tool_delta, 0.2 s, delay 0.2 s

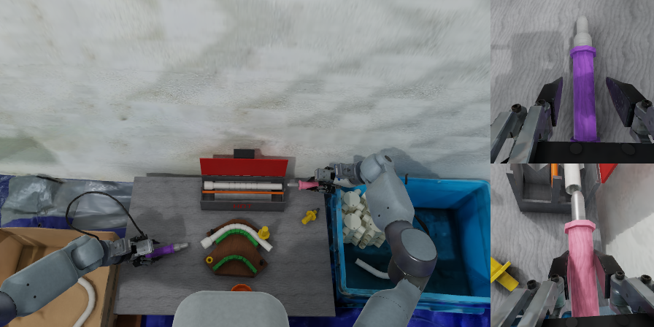R 261 1324 663, -56 80 21, 2 -24 97, 26. L -256 1352 428, 53 80 29, 25 18 -95, 48. Camera 1555, 2 87 49, 100 -2 0

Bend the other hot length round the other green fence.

R501500500500500500474 L496501530500500499457
